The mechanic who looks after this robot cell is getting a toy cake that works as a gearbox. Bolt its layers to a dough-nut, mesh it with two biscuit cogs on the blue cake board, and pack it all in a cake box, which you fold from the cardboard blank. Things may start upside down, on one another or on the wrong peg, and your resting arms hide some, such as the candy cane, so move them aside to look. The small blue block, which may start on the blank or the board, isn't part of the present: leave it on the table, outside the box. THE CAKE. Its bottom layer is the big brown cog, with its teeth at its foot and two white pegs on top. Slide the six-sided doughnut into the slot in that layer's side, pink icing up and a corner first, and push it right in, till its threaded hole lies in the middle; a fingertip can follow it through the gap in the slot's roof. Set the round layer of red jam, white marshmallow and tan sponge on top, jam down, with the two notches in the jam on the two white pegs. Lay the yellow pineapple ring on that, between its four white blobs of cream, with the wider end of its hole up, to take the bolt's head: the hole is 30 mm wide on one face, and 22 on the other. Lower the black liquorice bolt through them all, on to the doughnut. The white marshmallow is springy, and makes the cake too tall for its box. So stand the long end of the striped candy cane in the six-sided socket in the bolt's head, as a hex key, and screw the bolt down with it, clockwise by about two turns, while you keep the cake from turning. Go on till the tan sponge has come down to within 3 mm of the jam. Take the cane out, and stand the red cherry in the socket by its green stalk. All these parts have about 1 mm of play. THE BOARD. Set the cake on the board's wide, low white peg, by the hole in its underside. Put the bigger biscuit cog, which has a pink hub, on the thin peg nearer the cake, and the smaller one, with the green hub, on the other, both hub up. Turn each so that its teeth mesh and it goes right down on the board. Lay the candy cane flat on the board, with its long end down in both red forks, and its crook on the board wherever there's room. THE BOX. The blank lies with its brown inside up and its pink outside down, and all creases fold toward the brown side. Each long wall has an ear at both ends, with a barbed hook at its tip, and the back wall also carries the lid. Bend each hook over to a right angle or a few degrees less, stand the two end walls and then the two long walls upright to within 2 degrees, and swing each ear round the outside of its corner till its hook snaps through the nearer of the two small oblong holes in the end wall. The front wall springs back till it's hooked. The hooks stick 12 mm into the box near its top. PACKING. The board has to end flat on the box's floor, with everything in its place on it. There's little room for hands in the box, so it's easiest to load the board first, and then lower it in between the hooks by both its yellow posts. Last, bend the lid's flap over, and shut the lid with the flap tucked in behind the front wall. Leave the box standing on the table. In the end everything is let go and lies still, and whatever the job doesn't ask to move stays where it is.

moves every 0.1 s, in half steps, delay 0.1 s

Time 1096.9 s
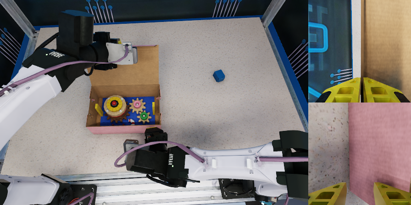C565 R492663294474570566497431572029 L470617352539559571502576436002

L498502492544500502499
L498500492544500502499
L498500492544500502499
L498500492544500502499
L500500492544500502499
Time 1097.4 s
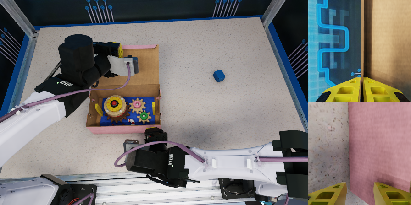C565 R492663294474570566497431572029 L470618352539536585502592460002

L498498492530500502499
L498496492518502501499
L498498494508502502499
L500498494506500502499
L500498494
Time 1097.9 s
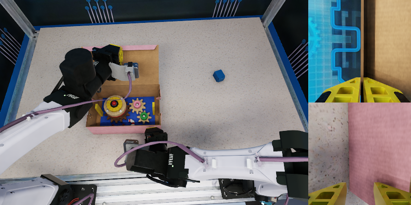C565 R492663294474570566497431572029 L470618352539522589501597476002

L498498494
L500498494
L500498494
L500498494
L500498494
L500498494
L500498494
L500498496
L500498496
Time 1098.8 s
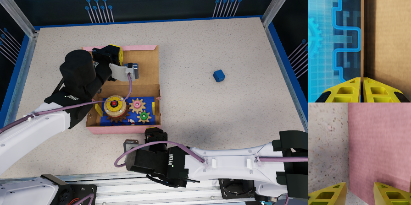C565 R492663294474570566497431572029 L470618351539520590501597477002

hold
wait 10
L498498498500502500529
L498498498500502500529
L489490479500500500519
L482476461
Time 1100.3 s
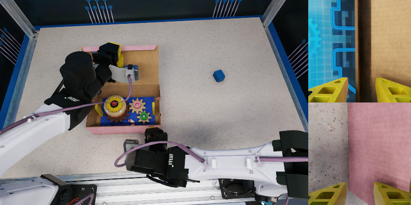C565 R492663294474570566497431572029 L469619350539521590500597477030

L484470461486502497500
L491468472472502497500
L506484498444504499500
L521488511424506496500
L527502517410504493500
